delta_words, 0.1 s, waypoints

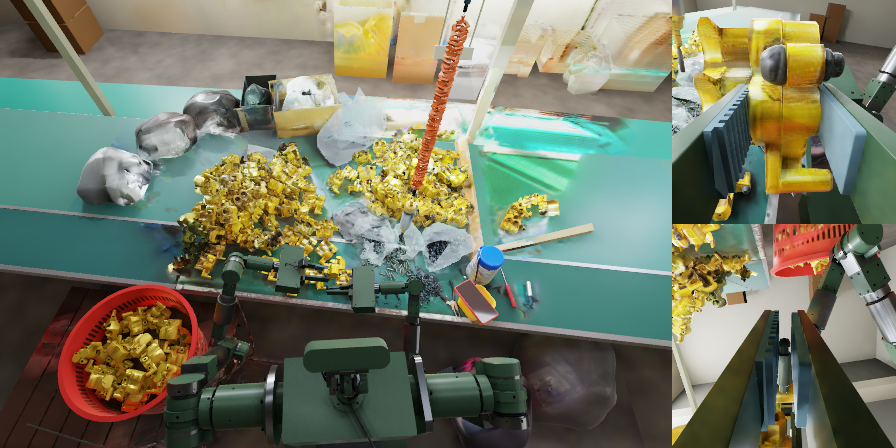R -34 1123 467, -99 16 3, -5 -13 -99, 7. L -49 1041 490, 97 24 -5, -3 -12 -99, 34. Camera 1305, -1 84 55, 100 1 0

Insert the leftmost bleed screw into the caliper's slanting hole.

R left 3 up 5 away 1 tipaway 0 close 7 L right 1 up 2 near 1 tipaway 0 close 34
